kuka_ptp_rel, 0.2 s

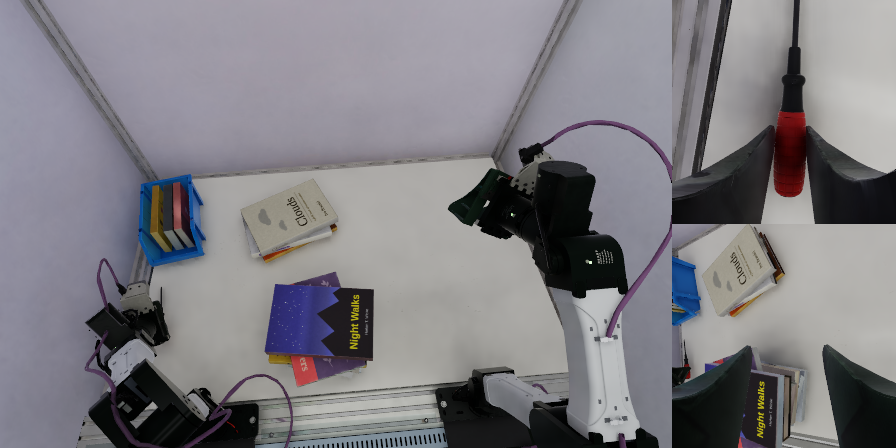R joints 1 67 97 -61 -14 29, 283 -245 399, 84 25 -49, -6 -85 -52, 51. L joints 43 73 26 -4 19 25, 233 467 33, 66 18 -73, 22 -97 -3, 21. Camera -101 14 976, 54 -2 -84, -7 -100 -2

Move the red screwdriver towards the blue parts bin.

R: GRIP(50.1)
L: PTP_REL {A1 -0.06, A2 -0.21, A3 -0.11, A4 0.08, A5 -0.02, A6 0.08}
L: GRIP(39.8)
